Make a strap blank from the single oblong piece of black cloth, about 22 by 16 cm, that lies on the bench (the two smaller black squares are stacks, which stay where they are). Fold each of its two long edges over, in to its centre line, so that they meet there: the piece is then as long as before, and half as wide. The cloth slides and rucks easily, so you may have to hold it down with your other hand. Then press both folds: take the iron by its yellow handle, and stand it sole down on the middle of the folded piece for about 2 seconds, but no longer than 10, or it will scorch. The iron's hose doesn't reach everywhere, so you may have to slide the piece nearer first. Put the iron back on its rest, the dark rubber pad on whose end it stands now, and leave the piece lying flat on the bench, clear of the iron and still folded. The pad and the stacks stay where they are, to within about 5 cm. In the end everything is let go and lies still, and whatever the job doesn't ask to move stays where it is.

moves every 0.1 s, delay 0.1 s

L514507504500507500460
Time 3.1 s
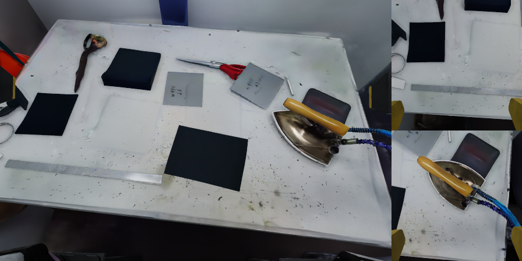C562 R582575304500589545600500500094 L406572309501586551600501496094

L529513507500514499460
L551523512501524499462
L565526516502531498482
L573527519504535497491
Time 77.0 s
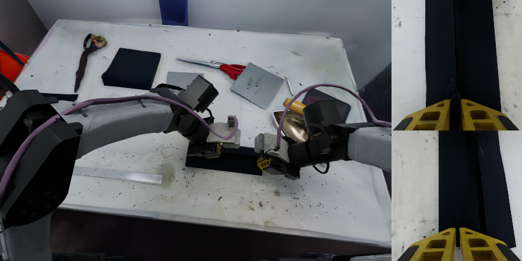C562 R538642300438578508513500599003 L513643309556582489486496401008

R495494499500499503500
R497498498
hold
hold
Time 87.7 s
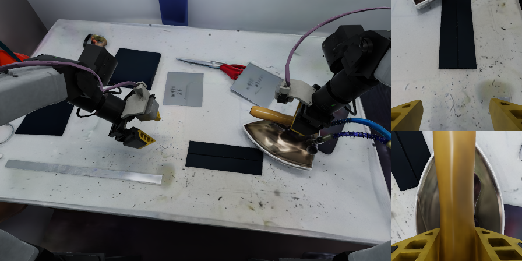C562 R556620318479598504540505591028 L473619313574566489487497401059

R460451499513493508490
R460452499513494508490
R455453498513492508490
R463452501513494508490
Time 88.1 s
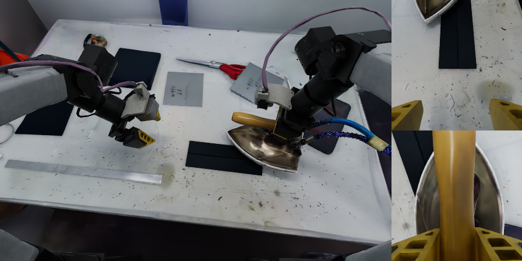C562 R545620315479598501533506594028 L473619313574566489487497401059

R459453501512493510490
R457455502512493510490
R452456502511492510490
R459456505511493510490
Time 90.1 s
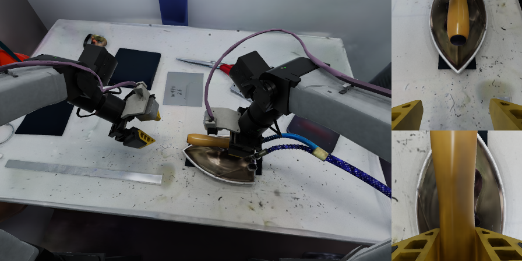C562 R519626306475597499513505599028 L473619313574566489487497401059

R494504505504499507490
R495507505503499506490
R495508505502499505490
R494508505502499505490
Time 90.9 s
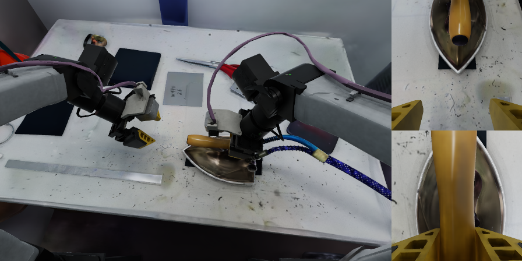C562 R519626306472596502513502599028 L473619313574566489487497401060

R495507505501499504490
R496507505501499504490
R495507505501499504490
R495507505501499503490
R495507505501498503490
R496507505501499503490
R496507505501499503490
R496507505501499503490
R496507505501499503490
R496507505501499503490
R496507505501499503490
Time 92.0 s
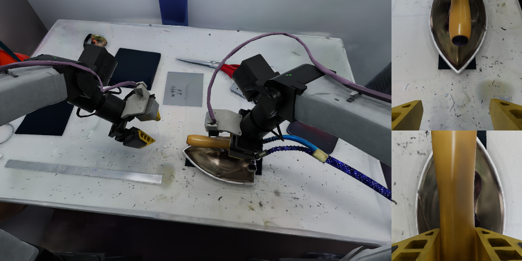C562 R519626306472596502513502599028 L473619313574566489487497401060

R496507505501499503490
R496507505501499503490
R496507505501499503490
R496507506501499503490
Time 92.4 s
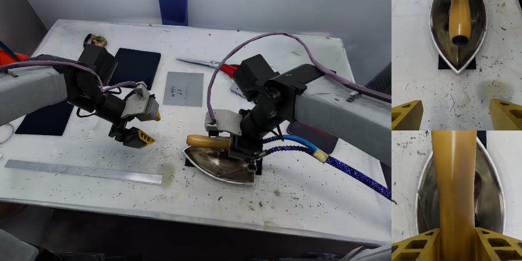C562 R519626306472596502513502599028 L473619313574566489487497401060

R496507505501499503490
R496507505501499503490
R496507505501499503490
R496507506501499503490
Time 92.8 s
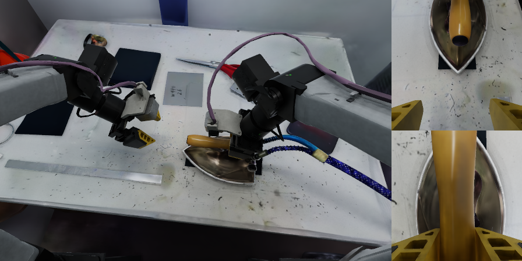C562 R519626306472596502513502599028 L473619313574566489487497401060

R496507506501499503490
R496507506501499503490
R496507505501499503490
R496507505501499503490
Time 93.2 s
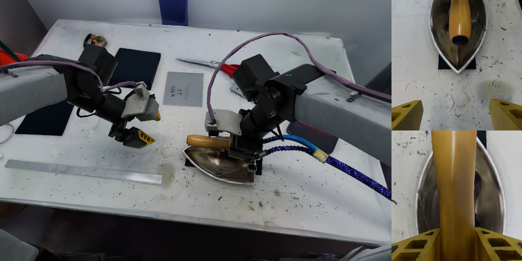C562 R519626306472596502513502599028 L473619313574566489487497401060

R496507505501499503490
R495495507501499503490
R495483508501499503490
R493470509501499503490
R492458511501499504490
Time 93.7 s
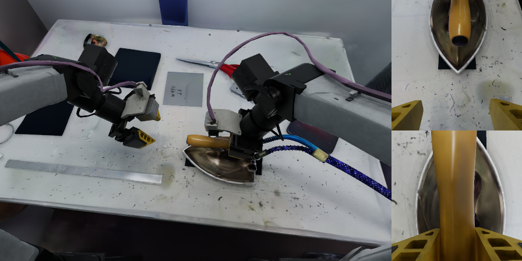C562 R518626306472596501513503599028 L473619313574566489487497401060

R493448509502499504490
R493438508505499506490
R507437512507502507490
R517439518510505509490
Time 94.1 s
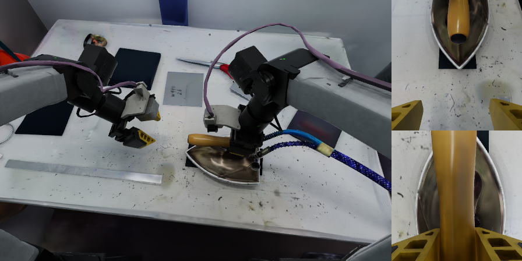C562 R520623306478597494514509599028 L473619313574566489487497401060

R526442522512507510490
R520446520513505510490
R522445518515504509490
R525443517515504509490
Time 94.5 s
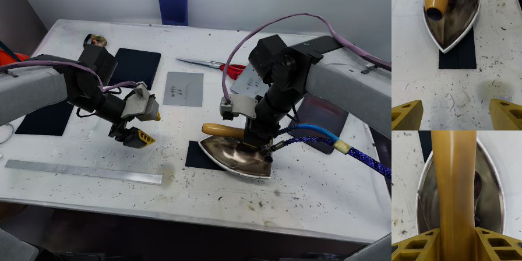C562 R529622311479598496524509597028 L473619313574566489487497401060

R528442516515504510490
R520443512515503510490
R524444513516504508490
R526445514517504508490
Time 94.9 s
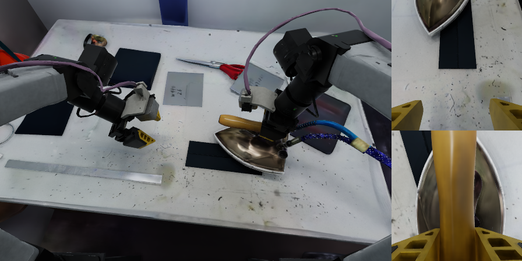C562 R540620315479598499531508595028 L473619313574566489487497401060

R531446515517505508490
R522448513516503507490
R526450514516504506490
R528450515517504505490
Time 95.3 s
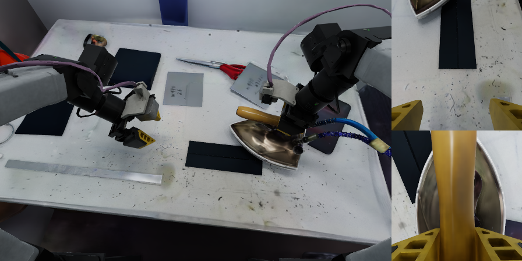C562 R551619318479598503539506592028 L473619313574566489487497401060

R531450517517505506490
R522450516517503506490
R526450519518503505490
R528451521518503504490
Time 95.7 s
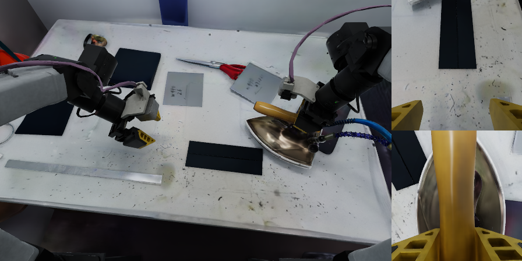C562 R561619320480598505547505588028 L473619313574566489487497401060

R532451525519505503490
R524452524518503503490
R527458526518504502490
R530463527517504502490
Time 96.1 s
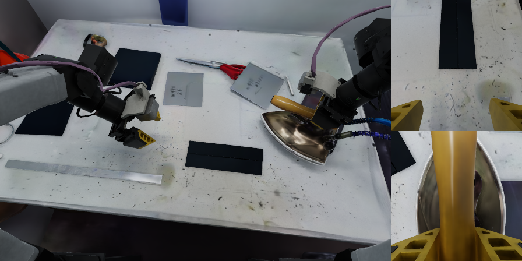C562 R572617322480598510553502585028 L473619313574566489487497401060

R535468528517505502490
R527465527517503501490
R516465526518501501490
R504465524519498500490
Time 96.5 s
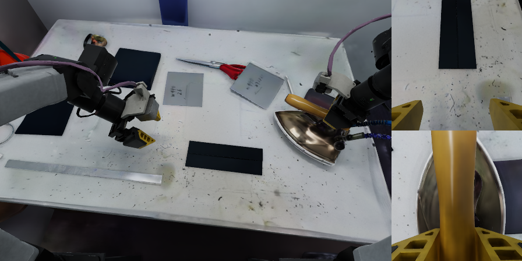C562 R582621323481598510560503580028 L473619313574566489487497401060

R497470523519496501490
R495477521518496502490
R495482519516496502490
R495483517516497503490
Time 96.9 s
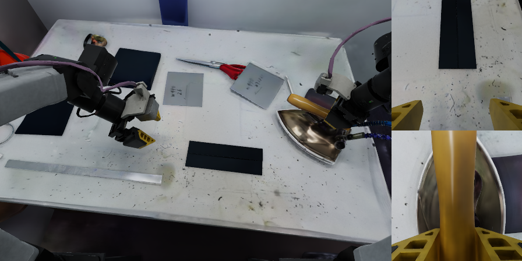C562 R583623325483598513560500580028 L473619313574566489487497401060

R495485516516497503490
R495490515515496503490
R495493515514496503490
R495494516512496502490
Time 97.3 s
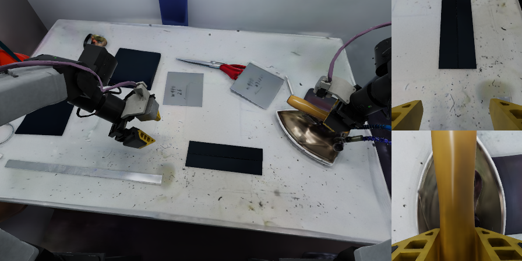C562 R583624324483597516561498579028 L473619313574566489487497401060

R495496515511496502490
R495498514511496502490
R495500513510496502490
R494502512509496502490
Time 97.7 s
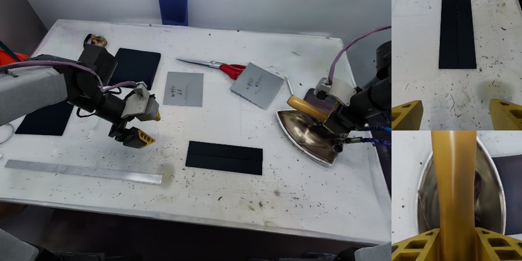C562 R583625323483597519561495579028 L473619313574566489487497401060

R494505512508496503490
R494505512508496503490
R495505512507496503490
R494504513506496502490
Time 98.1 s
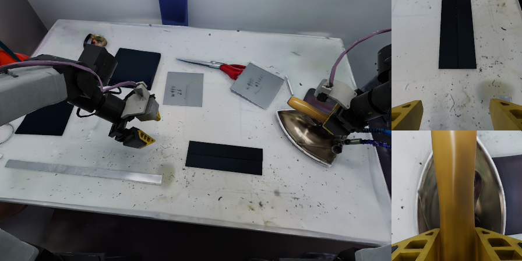C562 R583625323483596521561493579028 L473619313574566489487497401060

R494504513506495502490
R494504513506495502490
R494504513506495502490
R494504513506496502490
R494504513506496502490
R494504513506495502490
R494504513506495502490
R494504513506496502490
R494504513505495502490
R494504513505495502490
R494504513505496502490
R494504513505495502528
R494504513505496502528
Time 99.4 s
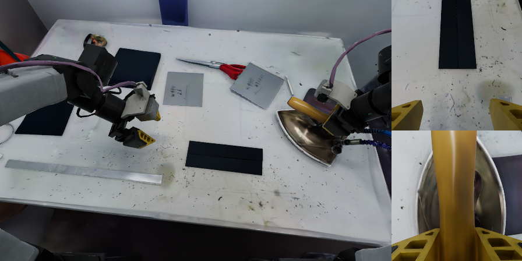C562 R583625323483596522561493579029 L473619313574566489487497401060

R494503513505496502525
R497501505503497502500
hold
R501499497
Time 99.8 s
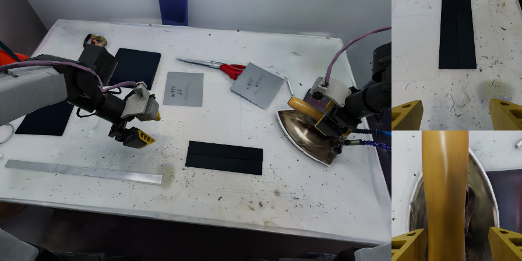C562 R581627327480594526558490581054 L473619313574566489487497401060

R502499497
R505482492499501500526
R509465486498501500526
R512448483499501499514
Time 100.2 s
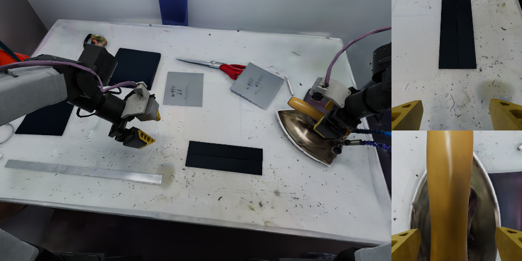C562 R581626326479595525557491582072 L473619313574566489487497401060

R513435483
R511432479
R510436475
R505458478
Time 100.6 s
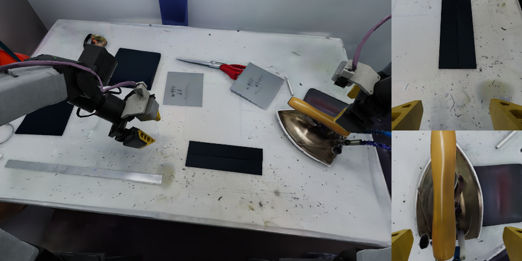C562 R586609324481594528558488581080 L473619313574566489487497401060

R500477481497499501500
R496490485497499501500
R497492490
R498492493
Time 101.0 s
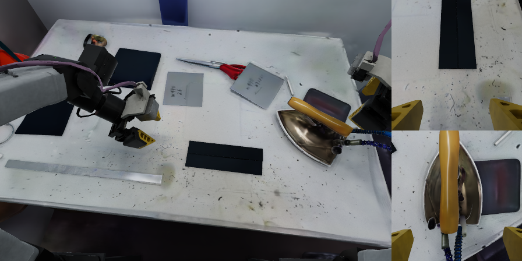C562 R588603320480595526558490581080 L473619313574566489487497401060

R499491495
R500491496
R500493498
R500495500
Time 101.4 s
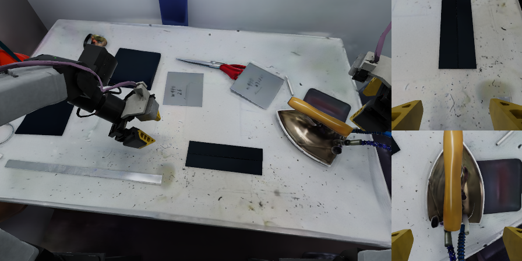C562 R587601319480595525558491581080 L473619313574566489487497401060

R500497501
R501499502
R501499502
hold
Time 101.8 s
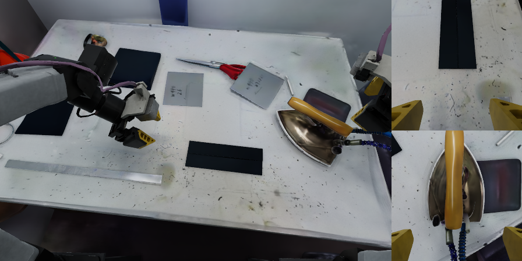C562 R587600319480595526558490581080 L473619313574566489487497401060

hold
hold
hold
hold
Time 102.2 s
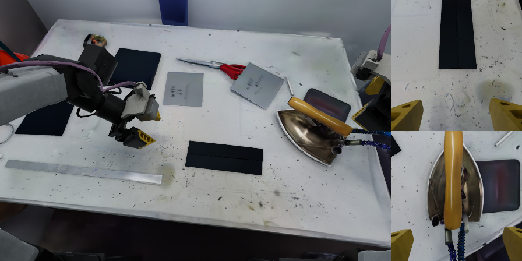C562 R587600319480594526558490581080 L473619313574566489487497401060

hold
hold
hold
hold
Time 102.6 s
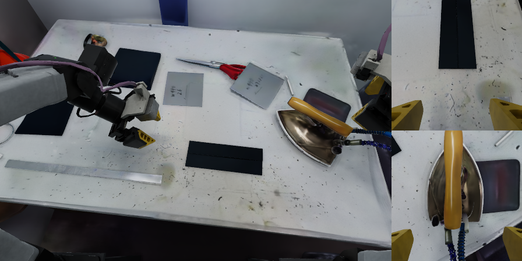C562 R587600319480594526558490581080 L473619313574566489487497401060

hold
hold
hold
hold
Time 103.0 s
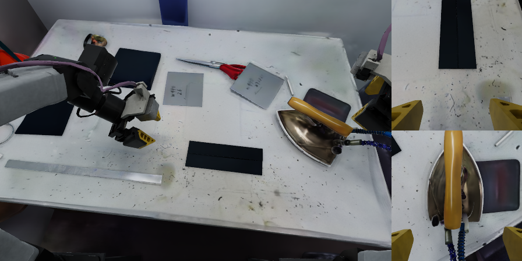C562 R587600319480594526558490581080 L473619313574566489487497401060

hold
hold
hold
hold
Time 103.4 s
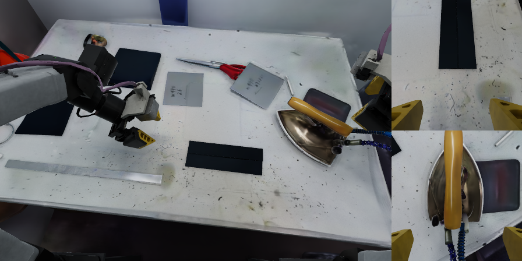C562 R587600319480594526558490581080 L473619313574566489487497401060

done
